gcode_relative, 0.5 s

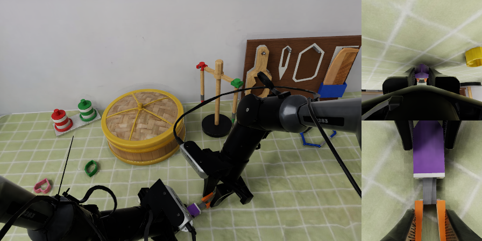R 306 -15 16, -24 39 -89, 86 52 -1, 22. L 269 45 16, 40 -66 -64, 85 52 1, 22. Camera 18 20 539, 71 4 -70, -1 -100 -7

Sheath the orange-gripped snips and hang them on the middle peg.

T1 G91 G1 X0.1 Y-0.3 Z-0.8 A-0.2 B0.0 C0.1 S10.2
T2 G91 G1 X6.3 Y-10.1 Z-0.5 A-0.2 B0.3 C-0.1 S11.4
